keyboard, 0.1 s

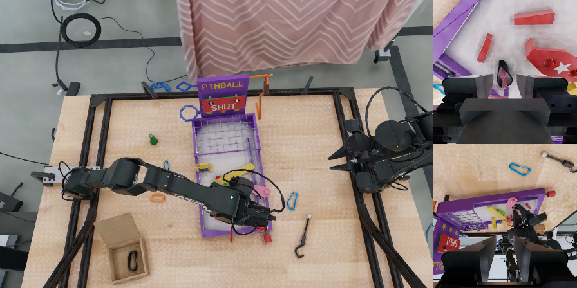R 299 777 313, -72 70 0, 0 0 -100, 24. L 60 960 260, 23 88 41, -87 0 49, 35. Camera 997, -2 90 43, 100 2 0

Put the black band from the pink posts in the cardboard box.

-
